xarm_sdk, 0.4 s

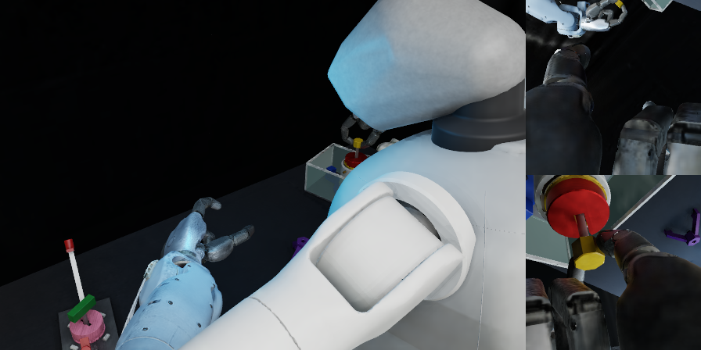R 472 -381 165, 1 17 -99, -100 -9 -2, 21, tips -52 -78 196, -48 -106 197, -27 -76 98, -7 -80 92, 11 -87 83. L 365 129 232, 9 -91 -39, 100 8 4, 75, tips -59 54 199, -59 143 200, -22 76 100, -3 78 94, 16 85 83. Camera -194 547 797, 63 -56 -55, -66 -75 0
right.set_servo_cartesian([471.9, -380.7, 165.3, -178.7, 9.4, -84.5])
right.set_gripper_position(190)
right.move_thumb(-51.6, -78.3, 196.1)
right.move_index(-48.4, -106.4, 196.8)
right.move_middle(-27.3, -75.6, 98.0)
right.move_ring(-7.1, -79.9, 92.4)
right.move_little(10.7, -87.2, 83.3)
left.set_servo_cartesian([365.1, 128.5, 231.6, 174.4, 66.6, 89.6])
left.set_gripper_position(658)
left.move_thumb(-59.0, 54.4, 199.4)
left.move_index(-59.4, 142.6, 199.7)
left.move_middle(-22.1, 75.8, 99.6)
left.move_ring(-2.6, 77.6, 94.4)
left.move_little(15.8, 84.6, 83.3)

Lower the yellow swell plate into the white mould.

right.set_servo_cartesian([471.9, -380.8, 158.8, -178.6, 9.4, -84.5])
right.set_gripper_position(45)
right.move_thumb(-51.6, -78.2, 196.2)
right.move_index(-48.3, -106.1, 196.7)
right.move_middle(-27.2, -75.5, 98.1)
right.move_little(10.6, -87.3, 83.2)
left.set_servo_cartesian([364.9, 128.4, 231.5, 174.4, 66.6, 89.6])
left.set_gripper_position(675)
left.move_thumb(-58.8, 55.0, 199.5)
left.move_middle(-22.1, 75.8, 99.7)
left.move_ring(-2.7, 77.7, 94.4)
left.move_little(15.7, 84.7, 83.2)
